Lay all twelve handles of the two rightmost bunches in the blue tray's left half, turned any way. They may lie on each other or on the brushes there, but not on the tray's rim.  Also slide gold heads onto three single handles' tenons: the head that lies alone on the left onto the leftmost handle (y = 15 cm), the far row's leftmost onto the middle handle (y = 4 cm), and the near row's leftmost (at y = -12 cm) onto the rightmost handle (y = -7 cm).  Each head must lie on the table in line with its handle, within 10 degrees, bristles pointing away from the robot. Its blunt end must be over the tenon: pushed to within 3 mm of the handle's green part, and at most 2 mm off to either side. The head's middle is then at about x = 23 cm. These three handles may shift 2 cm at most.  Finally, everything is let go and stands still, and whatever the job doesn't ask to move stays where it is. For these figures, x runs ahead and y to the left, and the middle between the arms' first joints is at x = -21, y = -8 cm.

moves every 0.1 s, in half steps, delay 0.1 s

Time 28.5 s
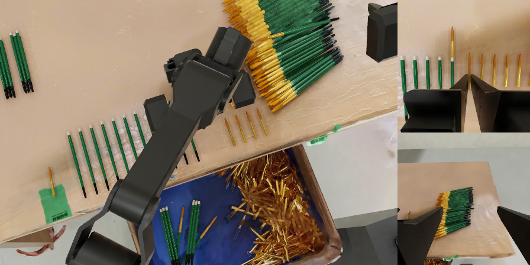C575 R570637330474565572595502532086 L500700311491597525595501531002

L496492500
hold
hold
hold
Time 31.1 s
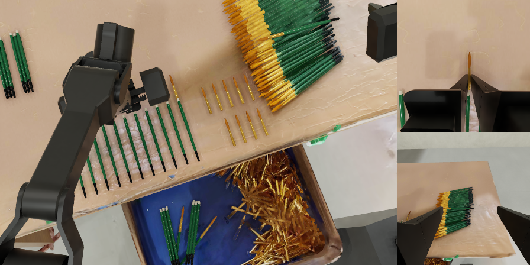C575 R570637330474565572595502532086 L464704314491596525595500531002

L502502492
L503502490
L503502490
L503502490
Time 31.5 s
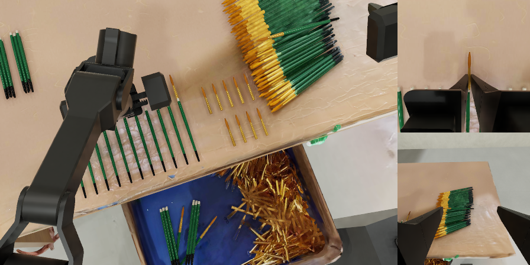C575 R570637330474565572595502532086 L464705312492596525595500530002

L502500492
L501500494
L499500497500500500514
L501500498500500500514
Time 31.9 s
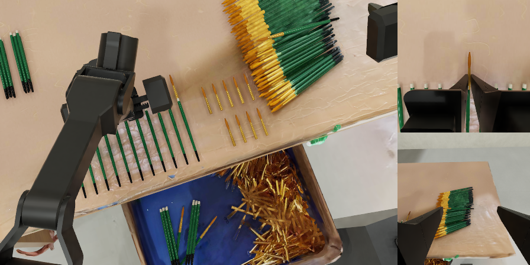C575 R570637330474565572595502532086 L465705311492596525595500530005

L500500500500500500508
hold
hold
hold
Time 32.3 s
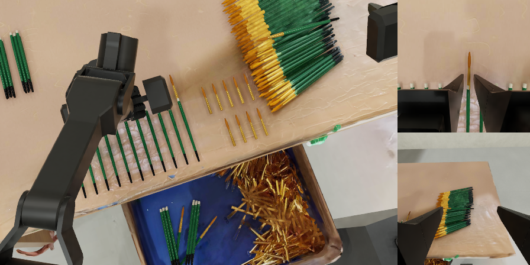C575 R570637330474565572595502532086 L465705310492596525595500530015

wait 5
L498476499
L497452498
L471456462
L443474427500502500500
L427496406499504502500
